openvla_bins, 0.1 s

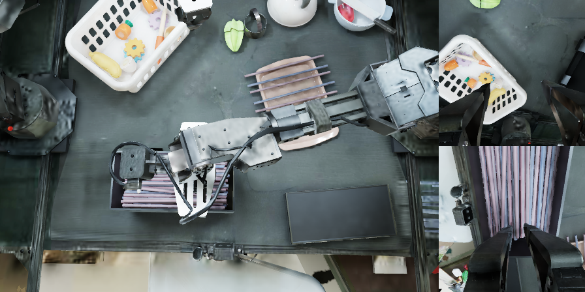R -40 62 654, -7 26 96, 1 -97 26, 12. L -54 -244 623, 3 20 98, 26 94 -20, 61. Camera 838, -3 -21 -98

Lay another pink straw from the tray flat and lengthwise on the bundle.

132 125 127 128 126 128 51 128 128 128 128 128 128 253
